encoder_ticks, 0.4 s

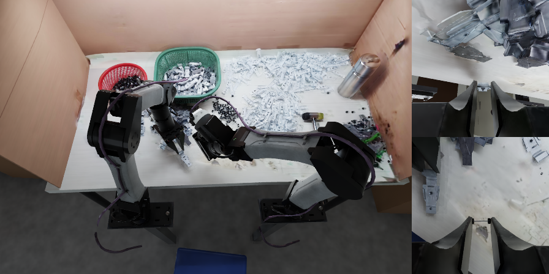R joints 56 84 42 -10 11 14, 209 23 64, 50 40 -77, 63 -78 -1, 24. L joints -14 107 65 -60 12 -47, 226 127 37, -24 -15 -96, 56 -83 -1, 18. Camera -170 23 858, 47 0 -88, -3 -100 -2
2687,2999,2531,1933,2168,2203,24,1888,3265,2787,1368,2183,1516,18

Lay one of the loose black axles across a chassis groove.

2797,3014,2506,2158,2318,2302,13,1888,3265,2787,1368,2183,1516,3
